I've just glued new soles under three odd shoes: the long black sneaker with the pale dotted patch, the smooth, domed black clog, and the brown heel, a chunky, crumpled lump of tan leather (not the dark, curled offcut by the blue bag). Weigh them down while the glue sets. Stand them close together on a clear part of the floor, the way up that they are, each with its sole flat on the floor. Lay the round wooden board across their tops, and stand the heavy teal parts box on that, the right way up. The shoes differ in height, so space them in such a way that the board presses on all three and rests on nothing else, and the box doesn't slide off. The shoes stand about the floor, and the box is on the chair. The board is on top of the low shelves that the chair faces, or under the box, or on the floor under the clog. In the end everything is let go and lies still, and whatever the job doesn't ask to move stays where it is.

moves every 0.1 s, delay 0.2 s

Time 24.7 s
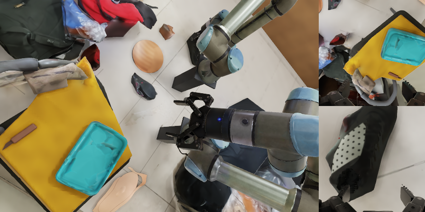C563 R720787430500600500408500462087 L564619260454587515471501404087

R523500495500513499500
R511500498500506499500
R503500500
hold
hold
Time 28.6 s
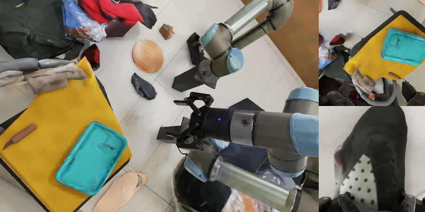C563 R726801421500600500403500475071 L564619260454587515471501404087

R476469494500485500490
R466477491500479500490
R468476492500479500490
R468476492500479500490
R468476493500479500490
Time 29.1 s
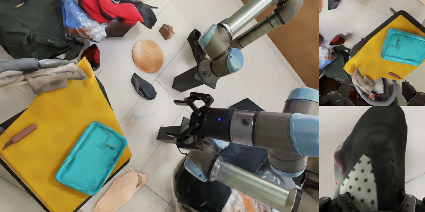C563 R716786418500600500411500455071 L564619260454587515471501404087

R467476492501479500490
R467476493501479500490
R467476492500479500490
R467476493500479500490
R479485495500487500490
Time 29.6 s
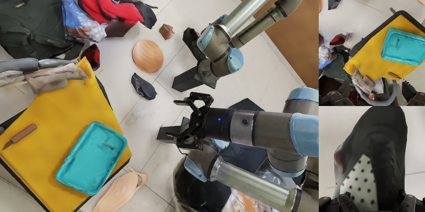C563 R700774414500600500433500426071 L564619260454587515471501404087

R491494498500494500490
hold
hold
hold
hold
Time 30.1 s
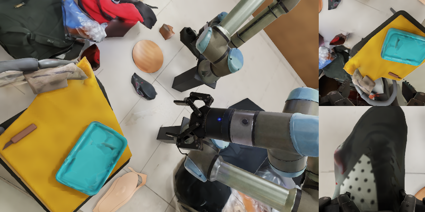C563 R696771413500600499439500421071 L564619260454587515471501404087

R498499501500498500490
R491497502500494500490
R481495503500488500490
R469493504500481500490
R459491503500475500490
R450489501500470500490
R443487497500466500490
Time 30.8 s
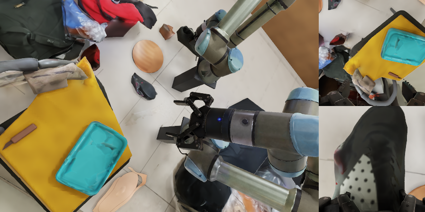C563 R686769414500600499457500410071 L564619260454587515471501404087

R436485492500462500490
R431483485500459500490
R429483477500457500490
R429482469500455500490
R432482461500454501490
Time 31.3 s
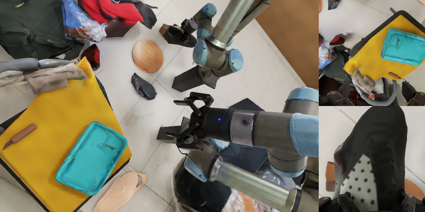C563 R657762410500600500516500401071 L564619260454587515471501404087

R435481454500454501490
R441482448500456500490
R448482444500457500490
R457483443500459500490
R465485443500462500490
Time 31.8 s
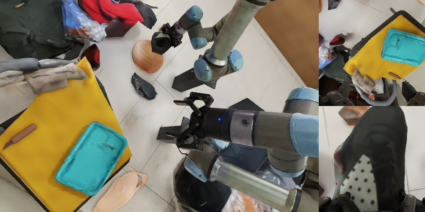C563 R629754388500600500577500436071 L564619260454587515471501404087

R472487446500467500490
R479488452500471500490
R485490460500477500490
R491493470500482500490
R495496481500490500490
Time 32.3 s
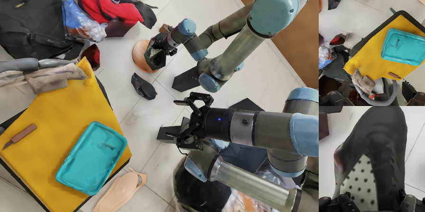C563 R617748365500600500598500483071 L564619260454587515471501404087

R498498492500495500490
R500499498
hold
hold
hold
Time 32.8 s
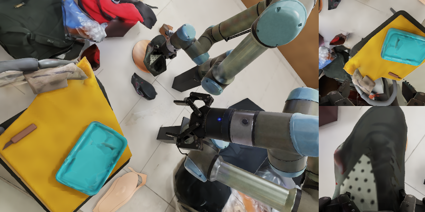C563 R615747360500600500600500492071 L564619260454587515471501404087

hold
R495502499500497500490
R483509496500489500490
R464519490500477500490
R448532481500466500490
R437544468500458500490
R434557452500453500490
R437568437500450500490
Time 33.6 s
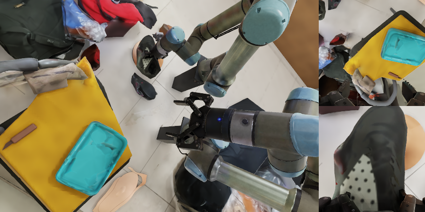C563 R599757354500600500596500529071 L564619260454587515471501404087

R447575426500450500490
R461576423500453500490
R476570427500459500490
R488558440500468500490
R496538460500480500490
